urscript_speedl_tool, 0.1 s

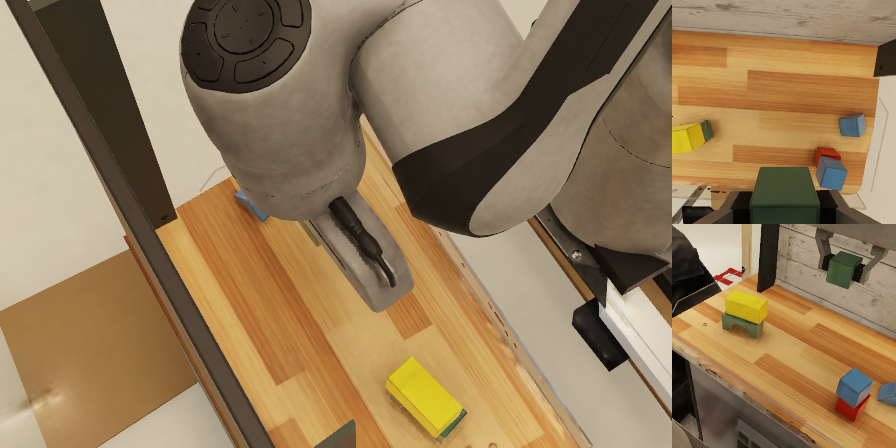R -10 687 314, 13 99 9, -57 0 82, 29. Camera 851, 0 91 41, 100 0 0

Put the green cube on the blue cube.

speedl(in_tool([-0.055, 0.156, 0.174, 0.06, 0.00, 0.63]), a=5)
rq_move(172)
